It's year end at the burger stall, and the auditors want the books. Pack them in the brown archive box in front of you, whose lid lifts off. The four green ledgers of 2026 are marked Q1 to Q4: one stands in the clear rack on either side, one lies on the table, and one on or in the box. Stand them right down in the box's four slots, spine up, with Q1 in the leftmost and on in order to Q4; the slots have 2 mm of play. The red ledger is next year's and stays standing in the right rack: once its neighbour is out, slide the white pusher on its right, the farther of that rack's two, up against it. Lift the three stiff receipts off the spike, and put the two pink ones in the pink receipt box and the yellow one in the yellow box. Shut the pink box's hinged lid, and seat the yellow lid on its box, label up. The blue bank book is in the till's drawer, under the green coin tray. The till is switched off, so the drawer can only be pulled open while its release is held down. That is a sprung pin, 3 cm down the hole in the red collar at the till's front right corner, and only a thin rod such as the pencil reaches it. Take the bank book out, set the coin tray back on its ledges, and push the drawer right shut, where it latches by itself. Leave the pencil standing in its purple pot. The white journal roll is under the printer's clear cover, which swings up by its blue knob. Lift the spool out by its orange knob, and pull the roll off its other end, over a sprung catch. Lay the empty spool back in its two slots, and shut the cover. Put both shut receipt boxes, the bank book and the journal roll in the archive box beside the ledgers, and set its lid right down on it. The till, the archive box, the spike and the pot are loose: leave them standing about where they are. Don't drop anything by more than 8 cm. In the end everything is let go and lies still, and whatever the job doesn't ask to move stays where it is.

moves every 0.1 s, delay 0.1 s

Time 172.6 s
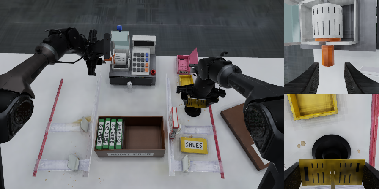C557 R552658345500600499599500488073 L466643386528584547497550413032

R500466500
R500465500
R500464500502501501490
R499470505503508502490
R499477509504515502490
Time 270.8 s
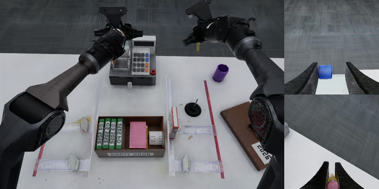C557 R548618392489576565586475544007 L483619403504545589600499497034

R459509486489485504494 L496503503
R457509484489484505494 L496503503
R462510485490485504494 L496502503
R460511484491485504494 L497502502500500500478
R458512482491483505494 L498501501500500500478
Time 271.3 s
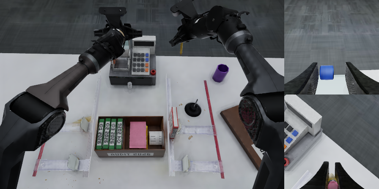C557 R532617388472580552576486563007 L482619404503545589600499497024

R463512484492485504494 L500501501500500500488
R465512483492485504494 L503501499
R468512484493486504494 L503501499
R471512485493487504494 L503501499
R474511486494489503494 L503501499501501500507
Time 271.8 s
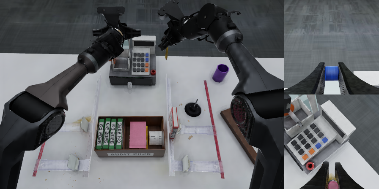C557 R520618384459581543565493575007 L481619404502545589600499498016

R482510489495492502494 L502500500
R486512490495493502494 L502501500
R489514491495494502494
R489516492496495502494
R490516492496495501494
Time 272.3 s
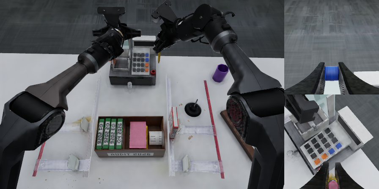C557 R514619381454580537559497581007 L481619405502544590600500498016

R490517491496495501494
R490517492496495501494
R490517493496496501494
R493514495496497501494
R495513496496498501494
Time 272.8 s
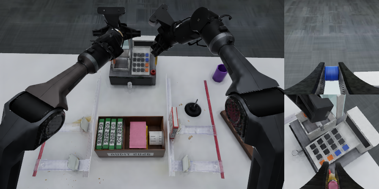C557 R512621379451580534555498583007 L481619405502544590600500497016

R496511496497498501494
R497510496497498501494
R497510496497499500494
R498510496497499500494
R498509497497499500494
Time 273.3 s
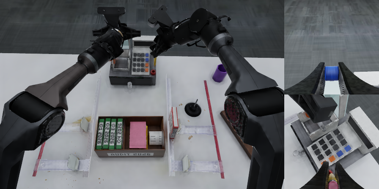C557 R511622379450580533555499584007 L481619405502544590600500497016

R498507498
R499503498
R499501498
R499500498
R499499498
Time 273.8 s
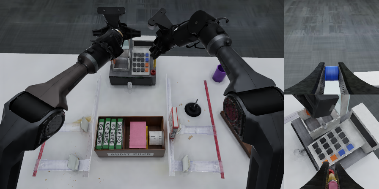C557 R511624379450581532554500584007 L481619405502544590600500497016

hold
hold
hold
L499500489498500500500
L498500479496500500500
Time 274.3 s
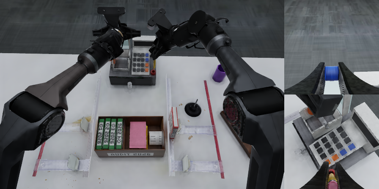C557 R510624378450581531554501584007 L481619404503544590600500497016

L498503471495500500500
L498506470495499500500
L498508471496499500500
L498510472496499500500
L498513474496499500500
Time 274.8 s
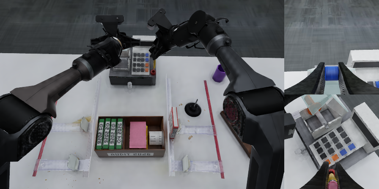C557 R510624378450581531554501584007 L481623392503551586600499497016

L498515476496499501500
L498517478497499501500
L498518480497499501500
L498519483497500500500
L498518486498500500500
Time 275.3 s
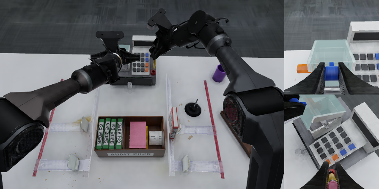C557 R510624378450581531554501584007 L481631382502557582600500498016

L498514490499500501500
L498510493499499501500
L499509494
L499512495499499501500
L499515496498499501500
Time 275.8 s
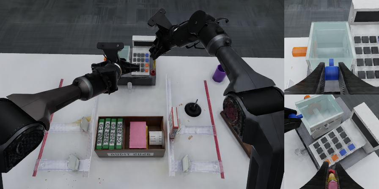C557 R510624378450581531554501584007 L481639378503560580600499497016

L499517498
L499512498
L499507499
L499506499
L498507499
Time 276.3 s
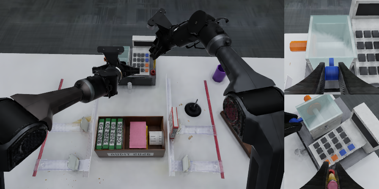C557 R510624378450581531554501584007 L481642378503560580600498497016

L498507499498499502517
L498507499498499502517
L499504500499500502510
L498497502
L498493503
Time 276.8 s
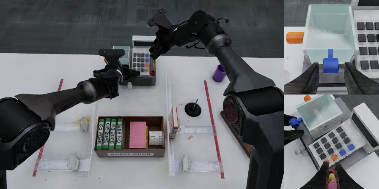C557 R510624378450581531554501584007 L481646377503563578600498498032

L498494503
L498494502
L499494502
L499488492
L499481483
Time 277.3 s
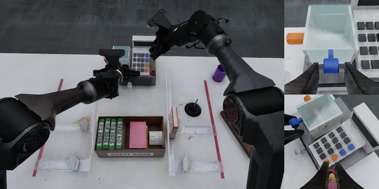C557 R510624378450581531554501584007 L481645377502562578600499498032

L499477475
L500478471
L503486470495502500500
L505493470491503500500
L509508479486506501500
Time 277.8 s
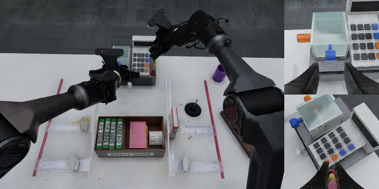C557 R510624378450581531554501584007 L481636367504564577600500495032

L512520487482508502500
L514525495482509502500
L514526498483508502500
L509524499486507501500
L505517500491504500500
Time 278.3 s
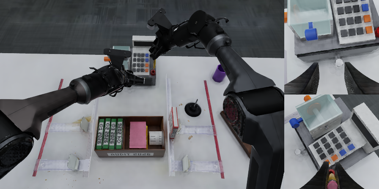C557 R510624378450581531554501584007 L486643363508578562599502484032

L504513501492503500500
L504511502493502500500
L504511502493502500500
L504512501493502500500
L504512501494502500500
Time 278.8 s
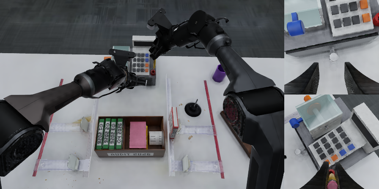C557 R510624378450581531554501584007 L489648363510585551598501479032

L504512501494502500500
L503510502495501499500
L501507502497500499500
L500504502
L500503502
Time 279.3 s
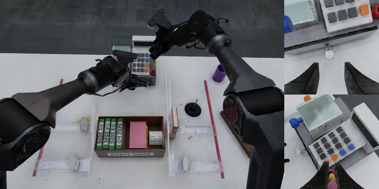C557 R510624378450581531554501584007 L490650362511588547597501476032

L500502502
L500502502
L499502502
L500501502
hold
hold
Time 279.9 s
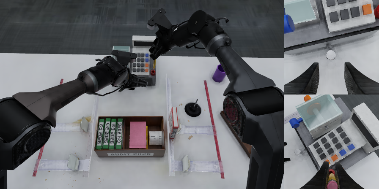C557 R510624378450581531554501584007 L489651363510588546597501477032

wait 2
R500501500 L502511507
R498502499499501501494 L502522513
R498502499 L502526515
R499502499 L502525513
R499502500 L502517510
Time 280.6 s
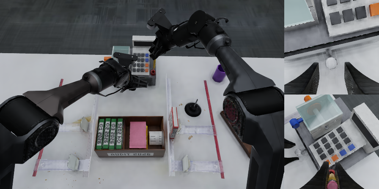C557 R510624378450581531554501584007 L490658366510588546597500477032

R499502500 L503510507
R499508500 L502506505
R499514500 L501504504
R500518501 L501502503
R499519502 L500500502
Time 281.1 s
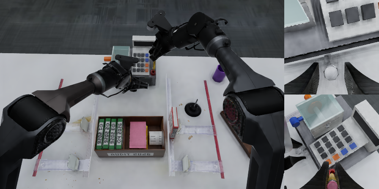C557 R510626378450581530554502584007 L491662368511588546597500477032

R499519502
R499518502
R500516502
R500516502 L500499501500501500476
R500516502 L500500501500501500476
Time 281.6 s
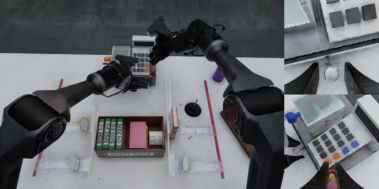C557 R510631378450581531554502584007 L491662369511588546597500477021

R500518502 L500500500500500500488
R500516501 L500500500500500500493
R500516501 L500500500500500500493
R500516501 L500500500500500500492
R500514501
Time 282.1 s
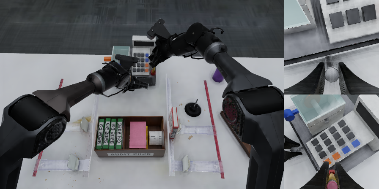C557 R510633378450580531554501584007 L491662369511588546597500477017

R500512501
R500510501
R500510501
R500510501
R500509501
R501508500
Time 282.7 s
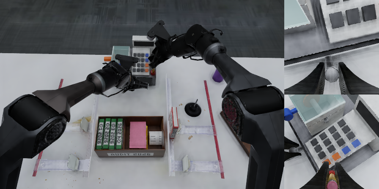C557 R510634378449580532555501584007 L491662369511588546597500477017

R501507499
R500505499
R500503499
R501503499
R500502499
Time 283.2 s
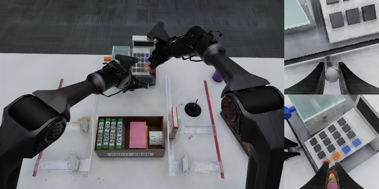C557 R510636378449580532555502584007 L491662369511588546597500477017

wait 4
L500501490498500500490
L500501479496500500490
L499502470494500501490
L498502464493500502490
L498502462493499502490
L497502461492499502490
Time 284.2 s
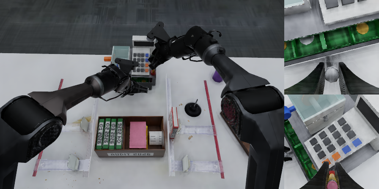C557 R510636378449580532555502584007 L490662362511590543597500475017

L497502460492498502490
L497502460492498502490
R501491500 L497502459491498502490
R501482500 L497502459491498502490
R500482500 L498501468493498502490
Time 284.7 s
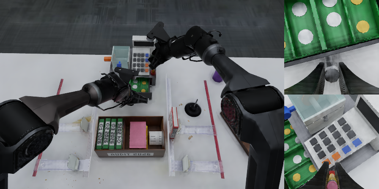C557 R510635379450580531555502584007 L490662350510592537597500474017

R500478500 L498501478495497501490
R500476500 L498500486496497501490
R500472501 L498501489497498501490
R500475501503500502494 L498500490497498501490
R500475501503500502494 L499500490497498501490
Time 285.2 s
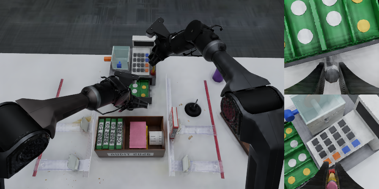C557 R510632378451582530555502584007 L490662346509593535597500474017

R499474501503500502494 L498500491497498500490
R498471501503500502494 L499500494
R499470500503500502494 L499500497
R499470501504501502494
R499470501504500502494
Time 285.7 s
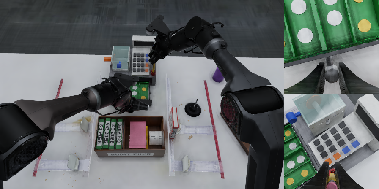C557 R510630378451582529555503584007 L490663343508594532597500475017

R499472502504500502494
R499473502505500502494
R499477502504500502494
R499478502504501502494
R500478502504501503494
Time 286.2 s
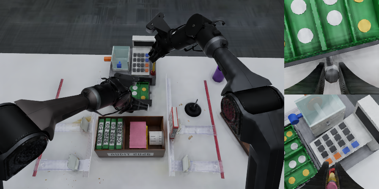C557 R510628378451582528554503584007 L490663343508594532597500475017

R500478502504500503494
R499481502504500502494
R499486501503500502494
R499493501
R500497501
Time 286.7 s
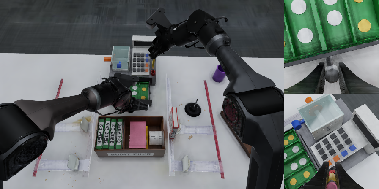C557 R510623378450581531554502584007 L490663343508594532597500475017

hold
hold
hold
hold
hold
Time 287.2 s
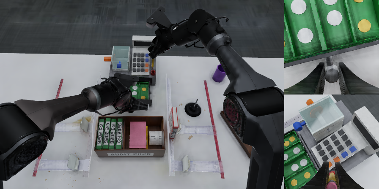C557 R509622378449580531554502584007 L490663343508594532597500475017

hold
hold
R514498501501503500494 L500500500500500500520
R529495501501505501494 L500500500500500500520
R534493502501506501494 L500500501500500501514
R538493502501507501494 L500501503502503502500
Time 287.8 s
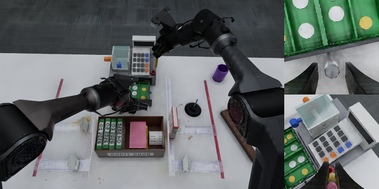C557 R515622378450580533557502582007 L489662342508595531598498479035

R539494501501507501494 L500501504502503502500
R542496500501507501494 L500501504502503501500
R529498500501505501494 L500501504
R529499501501505501494 L501501503
R533500500501505501494 L501501502
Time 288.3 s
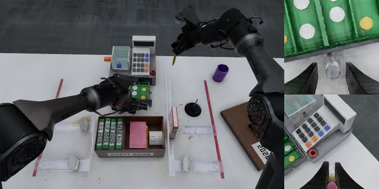C557 R530619379452579539564501577007 L489662342508595531598499478035

R538500500501506501494
R530500500501505501494
R530501501501505501494
R533503500501506501494
R538504500501507502494
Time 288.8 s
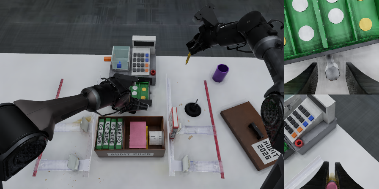C557 R545619379454577544570501571007 L489663343508595532597500477035

R529503500501505501494
R530503501501505501494 L500492500
R533504500501505501494 L500484500
R538504500501506501494 L500477500
R529504500501505501494 L500480499
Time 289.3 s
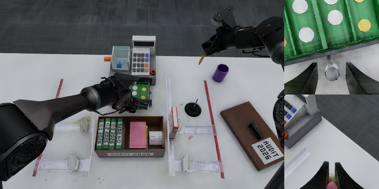C557 R558620380456575549576501566007 L490661343508594532597500476035

R530504500501505501494 L500478499
R533505500501506501494 L499476499
R538506500500507502494 L499472498
R529506500500505502494 L499478499
R529508500500505502494 L499484509499495500500
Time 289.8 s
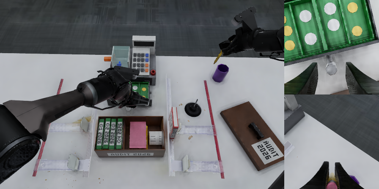C557 R573619380460573555581500558007 L490653344508594532597501475035

R529510501499504502494 L498490516499492500500
R529510501499505502494 L497493520499490499500
R524509501499504501494 L496497515499490500500
R512507500 L495502514499490500491
R503505501 L496505514499491500491
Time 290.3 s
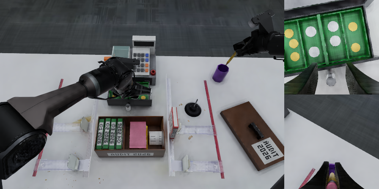C557 R585621381464572559586501552007 L491649350506594534598500482034

R498505501 L495506514499491500495
R498505500 L494505512499492500500
R498505500 L494504510499493500500
R498505500 L495503509499493500500
R498505500 L496502508499493501500
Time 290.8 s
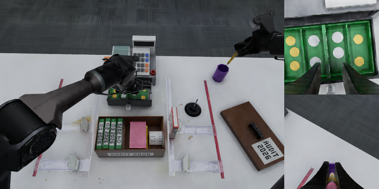C557 R585621381464572559586501552007 L491652356504594534600499491027

R498503500 L496502508499494501500
R498501500 L495502507499494501500
L495501504499496500500
L494501502499496500500
L495500501499497500500
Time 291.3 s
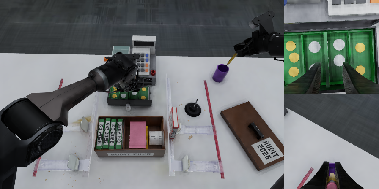C557 R585622381464573558586501552007 L491653358502594535600500495027

L495500500
L496500500
L496499500
L496499500
L497499500
L499499500
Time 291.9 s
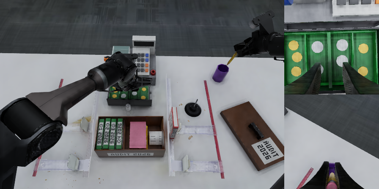C557 R585622381464573559586501552007 L490653358501594534600500497027

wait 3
R499509501 L501509503
R498519502500499501494 L500518506
R498529503 L500522508
R499533504 L501520508
R500526504 L501513507
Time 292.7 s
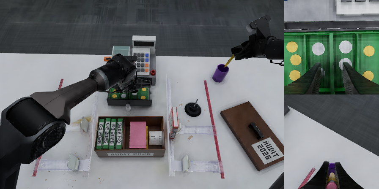C557 R584629381461572557585504553007 L489658359500594533600500498027

R501522504 L502507505
R500519503 L502504505
R500518503 L502503505
R499517502 L502503504
R500513501 L501502503
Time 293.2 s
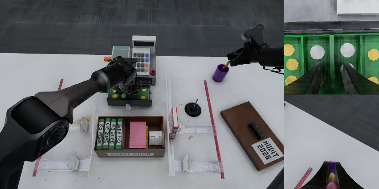C557 R584635382461572558585503553007 L489660360501594533600500498027

R500511501 L501502503
R500511501 L501503504
R500512502 L501503504
R500513501 L501503503
R500511501 L501502502
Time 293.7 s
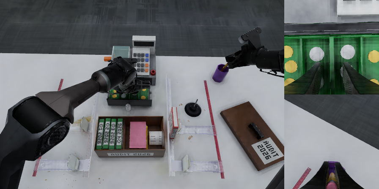C557 R584639383461572558585503553007 L490661361501594533600500498027

R500508500 L501501502
R500505500 L501501502
R500504500 L501501502
R500504500
R500504500 L500500501501500501473
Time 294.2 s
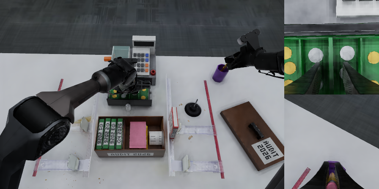C557 R584640383461572558585503553007 L490662361501594533600500497027

R500503499 L500500501501500501473
R500502499 L500500500500500500488
hold
hold
hold
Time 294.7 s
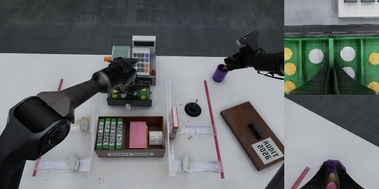C557 R584641383462572558585503553007 L489662361501594534600500498005

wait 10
L500492499
L500484499
R500500500500500500530 L500478498
R500500500500500500530 L499472498
R500500500500500500521 L499469498
L499468497
L493469493501499500497
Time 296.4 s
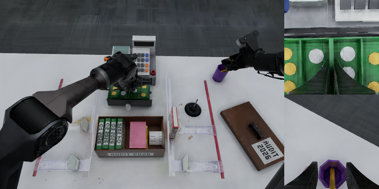C557 R584641383462572558585503553035 L490656361501594533600500498005

L487470489501498501497
R504492494 L475479483500496501497
R508484487 L465489480500494501497
R509483486 L466495484500494501497
R511482484 L463497491501492500497
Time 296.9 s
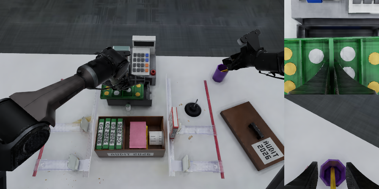C557 R584638381463572559585502552035 L483648355499595532600500501005

R510484483 L460495496502491500497
R510484481 L455495498502490500497
R507489485 L468494500502493500497
R503495490 L469494507502493500497
R501500494 L466495513502492500497
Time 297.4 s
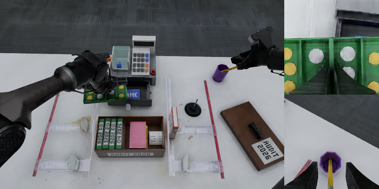C557 R588631377463571559585501552035 L468648353496595532599500512005

R500502496 L459495517502491500497
R500501496 L469495512502493500497
R500501496 L473496515501494500497
R501501497 L473496520501493500497
R501500498 L469495527501492500497
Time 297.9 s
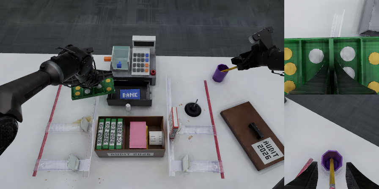C557 R588632376462572558585502553035 L456647359493594533598500522005

L475497519500494501497
L474499519499494501497
L473499520499493501497
L471499523499492501497
L475499518499493501497
